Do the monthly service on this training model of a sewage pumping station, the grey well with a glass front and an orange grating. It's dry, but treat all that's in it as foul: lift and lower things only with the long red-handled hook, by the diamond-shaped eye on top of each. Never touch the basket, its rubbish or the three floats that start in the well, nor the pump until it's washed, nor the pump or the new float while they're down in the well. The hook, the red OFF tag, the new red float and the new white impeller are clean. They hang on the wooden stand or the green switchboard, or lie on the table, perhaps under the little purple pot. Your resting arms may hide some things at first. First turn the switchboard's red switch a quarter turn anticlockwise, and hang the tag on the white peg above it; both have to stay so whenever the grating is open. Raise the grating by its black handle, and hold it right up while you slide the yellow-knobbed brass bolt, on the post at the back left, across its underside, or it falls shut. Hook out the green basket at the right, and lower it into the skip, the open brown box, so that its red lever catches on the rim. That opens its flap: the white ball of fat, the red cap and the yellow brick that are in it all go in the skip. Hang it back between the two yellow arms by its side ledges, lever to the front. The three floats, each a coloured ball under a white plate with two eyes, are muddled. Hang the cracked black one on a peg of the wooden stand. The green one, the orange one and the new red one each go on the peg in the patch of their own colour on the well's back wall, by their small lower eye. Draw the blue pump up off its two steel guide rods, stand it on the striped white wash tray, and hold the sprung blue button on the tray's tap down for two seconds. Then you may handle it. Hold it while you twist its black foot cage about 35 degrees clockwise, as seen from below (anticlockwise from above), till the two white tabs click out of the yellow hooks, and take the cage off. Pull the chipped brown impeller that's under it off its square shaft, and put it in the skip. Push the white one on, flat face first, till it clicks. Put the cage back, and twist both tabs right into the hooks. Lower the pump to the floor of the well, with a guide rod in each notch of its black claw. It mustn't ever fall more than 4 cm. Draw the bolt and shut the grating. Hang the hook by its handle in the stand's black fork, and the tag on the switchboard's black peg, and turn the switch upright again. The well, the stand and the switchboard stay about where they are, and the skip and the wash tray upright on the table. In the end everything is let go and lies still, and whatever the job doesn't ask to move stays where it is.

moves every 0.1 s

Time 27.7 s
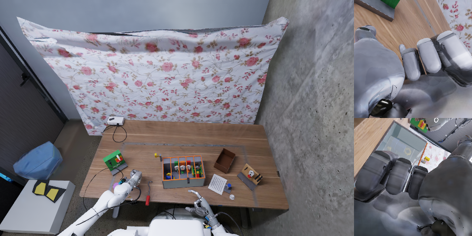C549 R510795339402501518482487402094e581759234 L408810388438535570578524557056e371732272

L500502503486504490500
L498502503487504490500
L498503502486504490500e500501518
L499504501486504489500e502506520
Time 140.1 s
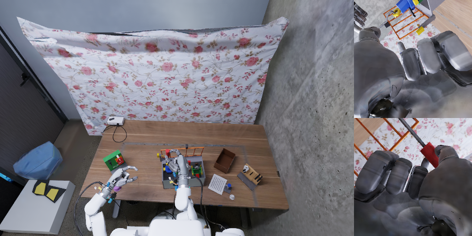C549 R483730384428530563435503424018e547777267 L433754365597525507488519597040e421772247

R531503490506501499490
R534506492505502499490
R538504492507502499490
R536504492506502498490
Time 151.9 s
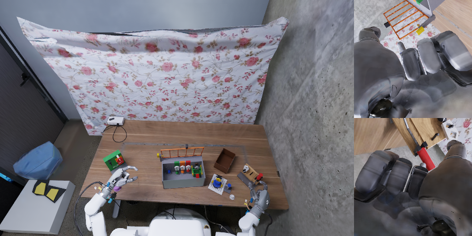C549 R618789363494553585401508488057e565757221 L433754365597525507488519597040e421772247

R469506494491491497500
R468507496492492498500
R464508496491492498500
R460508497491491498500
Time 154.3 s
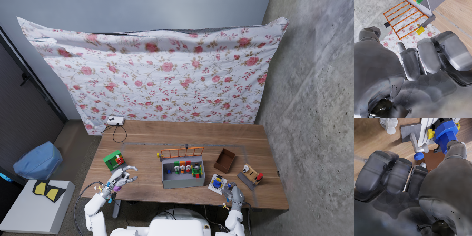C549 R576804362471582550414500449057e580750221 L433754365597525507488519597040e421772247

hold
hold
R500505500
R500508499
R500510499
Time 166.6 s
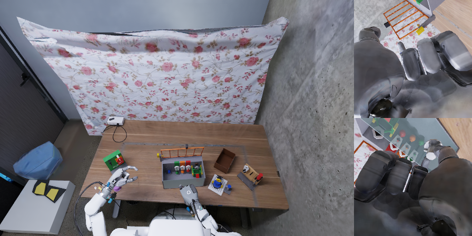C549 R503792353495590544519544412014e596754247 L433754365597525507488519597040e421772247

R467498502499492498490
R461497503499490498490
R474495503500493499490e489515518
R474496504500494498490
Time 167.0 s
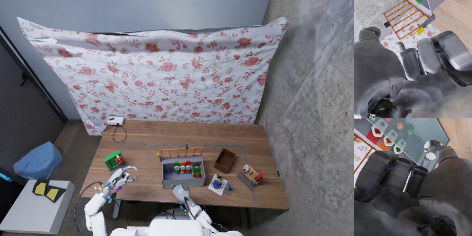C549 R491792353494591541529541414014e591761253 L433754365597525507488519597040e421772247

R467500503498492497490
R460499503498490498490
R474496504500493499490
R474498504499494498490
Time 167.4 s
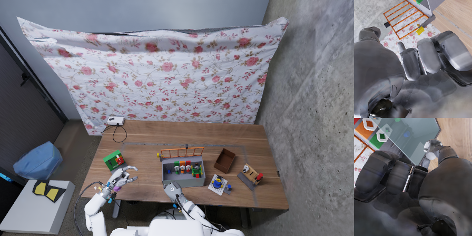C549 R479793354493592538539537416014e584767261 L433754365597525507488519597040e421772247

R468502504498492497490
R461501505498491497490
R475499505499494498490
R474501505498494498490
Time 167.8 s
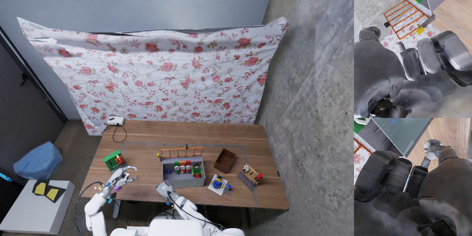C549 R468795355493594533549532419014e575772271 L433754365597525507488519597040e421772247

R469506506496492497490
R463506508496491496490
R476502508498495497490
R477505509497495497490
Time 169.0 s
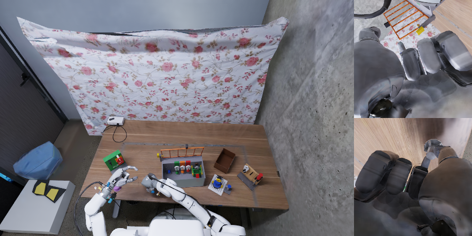C549 R444813366501600505563504423014e550772299 L433754365597525507488519597040e421772247

R502516509498502499490
R502517508498502499490
R501513507
R501509506499501500490
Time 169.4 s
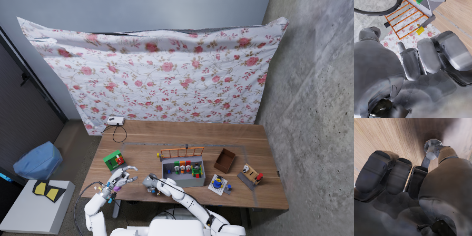C549 R444820368502600502562500421014e549772299 L433754365597525507488519597040e421772247

R501506504
R500505503
R499505503
R500506502
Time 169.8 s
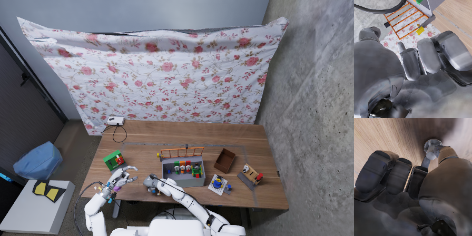C549 R445822368502600502561500421014e549772299 L433754365597525507488519597040e421772247

R500506501
R499504501
R500502500
hold
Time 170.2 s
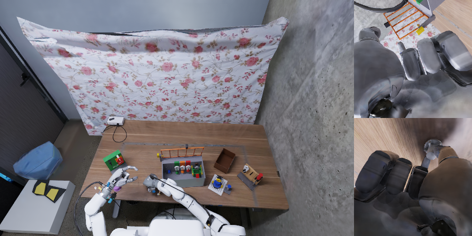C549 R444823369502600502561501421014e549772299 L433754365597525507488519597040e421772247

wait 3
R501501500500499499540
R501501500500500499540
R501501500500500500540
R499498501500500501517
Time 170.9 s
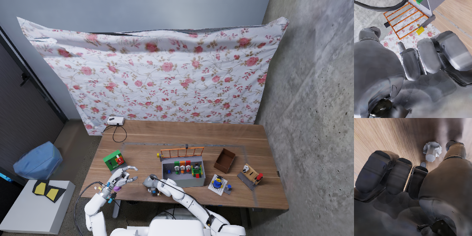C549 R445824368503600502562500421057e549772299 L433754365597525507488519597040e421772247

R499498501500500500508
R499498501
R499498501
hold
R499481499501500501500
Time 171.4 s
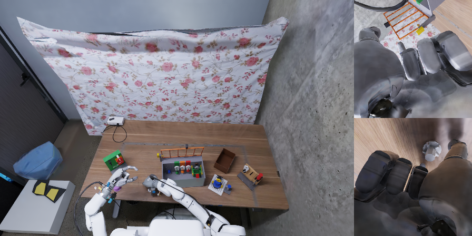C549 R445823368503600502562500421060e550772299 L433754365597525507488519597040e421772247

R499462497
R501453483506501508500
R504456469511503513500
R516465463511506514500
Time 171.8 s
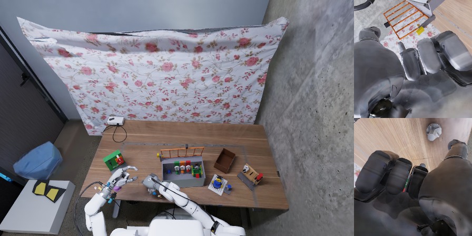C549 R446806363492599514558516420060e556774290 L433754365597525507488519597040e421772247

R524468465509508514500
R535470476507512513500
R541473483506514512500
R540480491504513510500
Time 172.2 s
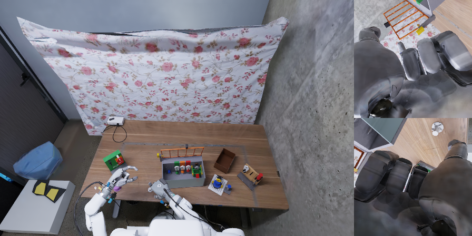C549 R457794356480594528542534416060e568775270 L433754365597525507488519597040e421772247

R536486494502511508500
R534489498502511507500
R534489500502511507500
R535491500501511507500
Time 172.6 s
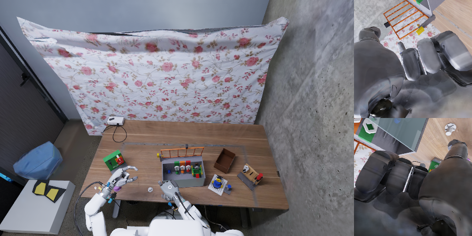C549 R472787355474589537522543412060e577770255 L433754365597525507488519597040e421772247

R536491502501512506500
R536493503501512506500
R536494504501511506500
R536495504500511506500
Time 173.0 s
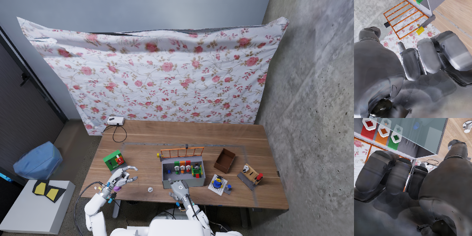C549 R486783357472586543504546411060e582764246 L433754365597525507488519597040e421772247

R537495505500512506500
R537495505500512506500
R536497505500512506500
R536497507500512506500
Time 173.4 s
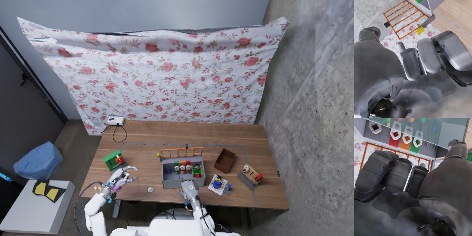C549 R500780360472582549484547413060e585759239 L433754365597525507488519597040e421772247

R537499507499512506500
R536498507499511506500
R536499507500512506500
R537500508500512506500
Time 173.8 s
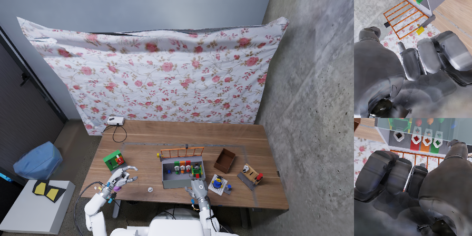C549 R513779362473580553468545416060e586756234 L433754365597525507488519597040e421772247

R535501508499512506500
R536501509499512506500
R537501509499513507500
R536502508499512506500
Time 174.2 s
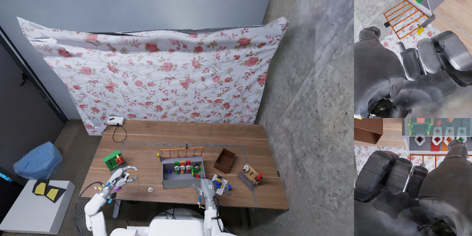C549 R528779366475578557449540424060e583755230 L433754365597525507488519597040e421772247

R535504508499512507500
R536506508498513507500
R534507507498512506500
R533508507498512506500
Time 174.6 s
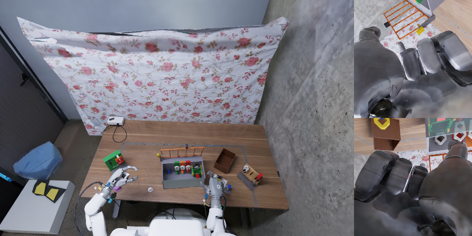C549 R540780368476576560435533432060e579756227 L433754365597525507488519597040e421772247

R535510507498513507500
R530510506498511506500
R530512506498511507500
R532516506497513508500
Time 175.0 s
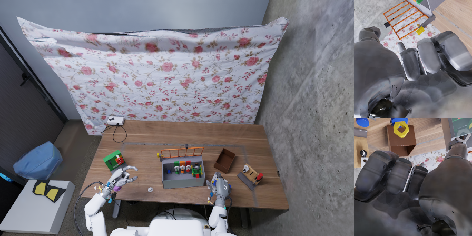C549 R553786370478576561421523444060e571759226 L433754365597525507488519597040e421772247

R528514505497511506500
R524518503497511506500
R524523501496511507500
R521524500496510507500
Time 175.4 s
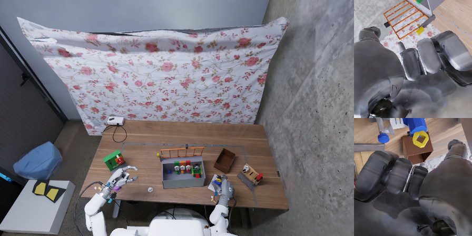C549 R563794371480577561411512455060e564762227 L433754365597525507488519597040e421772247

R515520499497508505500
R509518497497506504500
R506517496497505504500
R505514497498504503500
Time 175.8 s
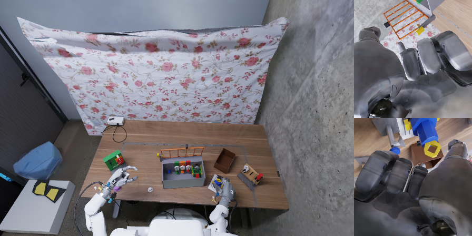C549 R566800370480578560407505462060e559763228 L433754365597525507488519597040e421772247

R504512498498503502500
R503510498499502502500
R502508499499502502500
R503508498
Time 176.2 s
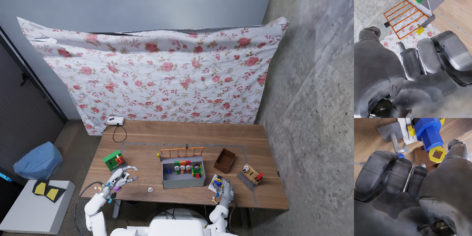C549 R567804369480578559406502465061e557764228 L433754365597525507488519597040e421772247

R503508498498502501500
R503508498498502502500
R501505499
R500503499
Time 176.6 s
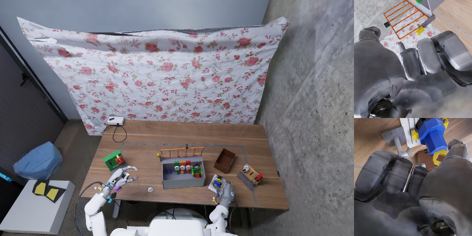C549 R568806368480579558406500467061e556764228 L433754365597525507488519597040e421772247

hold
hold
R498507505500501500500
R496512508
R494512510500501500500
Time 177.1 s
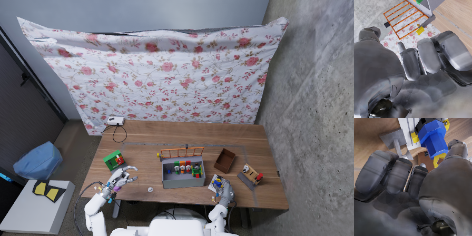C549 R567809370481579558405500468061e555765230 L433754365597525507488519597040e421772247

R495509509
R496508507
R497507505
R496506505
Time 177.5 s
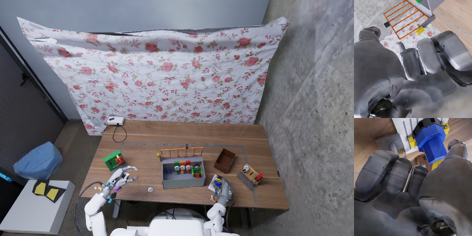C549 R567812373481579558405500469061e554767233 L433754365597525507488519597040e421772247

R496506505
R497506505
R497505504
R498502502
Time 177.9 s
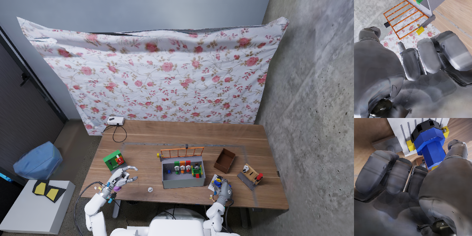C549 R566814374481579558405500468061e553768234 L433754365597525507488519597040e421772247

R498500501
hold
hold
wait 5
R500500500500501500460 L500500500500500500536
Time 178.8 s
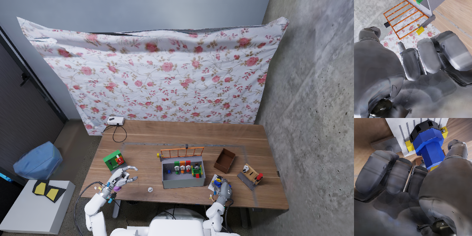C549 R566814374481579559405500469050e553768234 L433754365597525507488519597048e421772247

R500500500500501500460 L500500500500500500536
R500500500500500500462 L500500500500500500519
R501501500500500500470
R501501500500500500470
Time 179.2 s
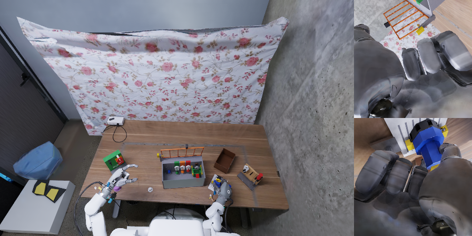C549 R565813375481578559405500469033e552768235 L433754365597525507488519597074e421772247

R501501499500500500470
hold
R500486499
R500470499
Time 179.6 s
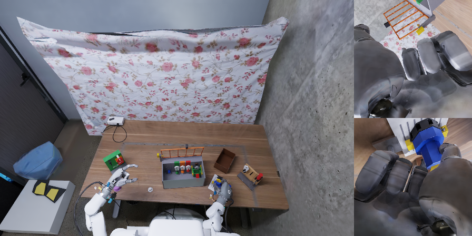C549 R566811374481579558405500469033e553768234 L433754365597525507488519597074e421772247

R498473502
R492473497504494505490
R488471489505488510490
R492466482506487511490
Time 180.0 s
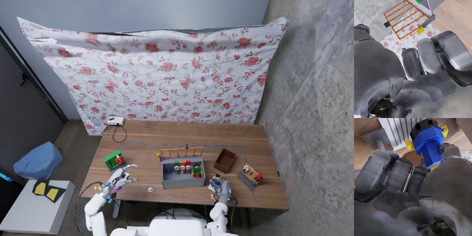C549 R561801372466573559409492459033e556764228 L433754365597525507488519597074e421772247

R495470479506488511490
R494473479506489511490
R495474479507489511490
R493474480507489512490
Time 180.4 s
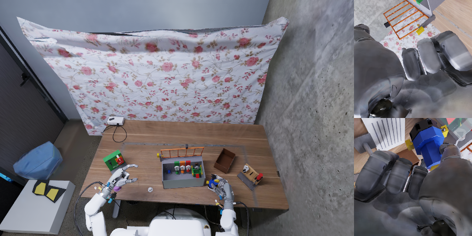C549 R555790365444559558421481442033e559754216 L433754365597525507488519597074e421772247

R493476481506490512490
R491477483506490512490
R489477485507490513490e507487490
R487478488507490513490e508491495
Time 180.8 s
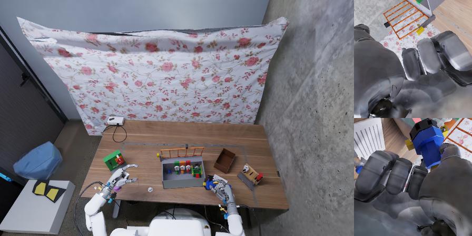C549 R549780359425540553435473429033e561748211 L433754365597525507488519597074e421772247

R485479490506489513490
R482478492506489513490 L507488497494503503500
R482478494507490514490 L513476494488507505500
R479477498507490514490 L521466494487509507500e452484504
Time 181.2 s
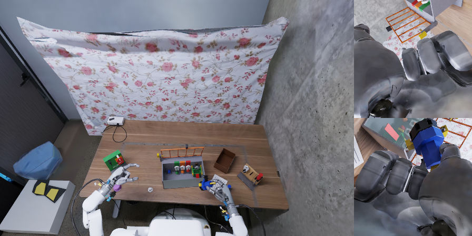C549 R542772355412520544452468418033e563748212 L437748364596528498493530595075e414769248

R478477500507490514490 L525466498486508508500e448482514
R476477502507490514490 L529471502489507507500
R477479504506490513490 L531474505492506505500
R482485504505493510490 L524482505495504503500
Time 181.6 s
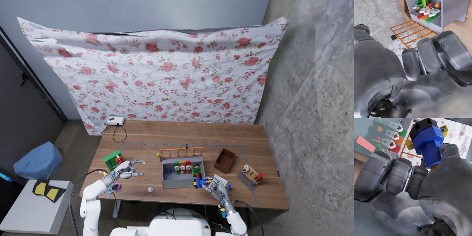C549 R534765356406502533468468411033e564753216 L446739364593533486498543590075e399765255

R482484505505493510490 L527486506497503503500
R478482506505492512490 L531488509498502502500
R481483506505493509490 L529489506499503501500
R479483507505493510490 L530495505501502500500
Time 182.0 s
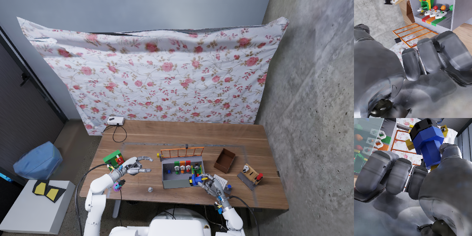C549 R527759358404485523482470406033e564759223 L457735367592535483499546589075e395764265

R476482509505492512490 L534499507503500499500
R479484508504493510490 L530500504
R479483510504493510490 L530506502504499498500
R475481512505492512490 L532512502507496497500
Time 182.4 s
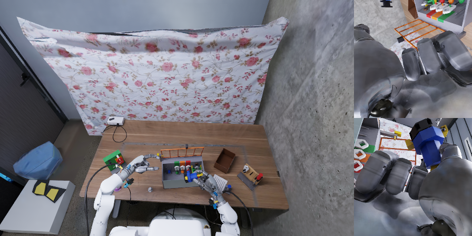C549 R519754362405471512496473404033e563765231 L468736370593535488496540591075e399766265

R478484511505493510490 L531513497505498497500
R478483512505493510490 L527518492506498496500e517501463
R478484513504493511490 L522520493509496496500e519497454
R477484513504493510490 L522525489506497495500
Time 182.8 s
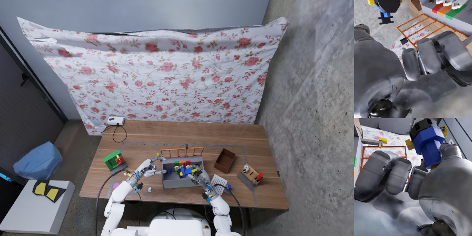C549 R511749367410457502508479403033e559770241 L477741369595532497493529595075e406768252

R486488508503496506490e497508519 L514518492502499496500
R494492503502498503490 L510515493502499497500
R498497500 L507513495504497498500
R499498500 L508514494503498497500
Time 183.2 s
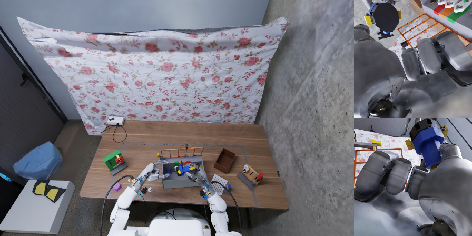C549 R508747368411454499512480403033e559772245 L480745367596529501491524597075e410766244

R499497499 L506513495502498498500
R500497499 L504511496502498499500
R500497499 L504509496502499498500
R500498500 L504508496
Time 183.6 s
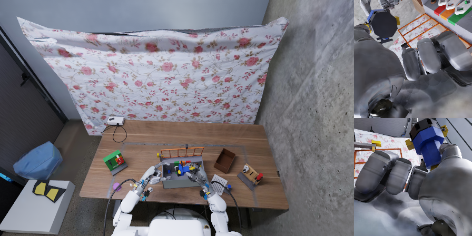C549 R508747368411454498512481403033e559772245 L482749365596526505490520597075e413765238

L504509497501498499500
L504507498502498499500
L503505498
L501503499
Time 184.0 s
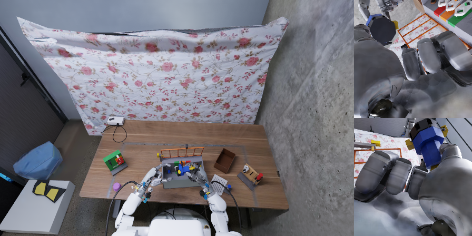C549 R508747368411454498512481403033e559772245 L484751364597525507488519598075e414764236

hold
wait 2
L509501501500500499500
L516500501500500498500
L515498501
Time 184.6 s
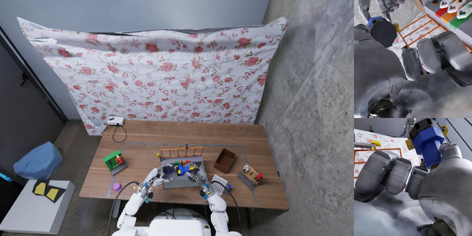C549 R508747368411454498512481403033e559772245 L487752364597524507488519597075e415765237

L513498501
L512498501500500499500
L512496501
L510496501500501498500
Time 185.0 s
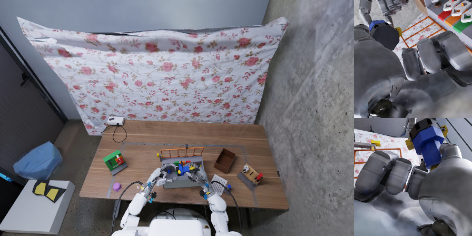C549 R508747368411454498512481403033e559772245 L491752364597523507489520597075e417766238

L509496501
L508497501
L507498502
L507497501
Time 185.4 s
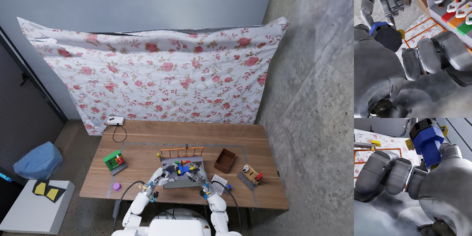C549 R508747368411454498512481403033e559772245 L494751365597522506489520597075e417767239

L504496501
L502497500
L500497500
L500498500
L500498500
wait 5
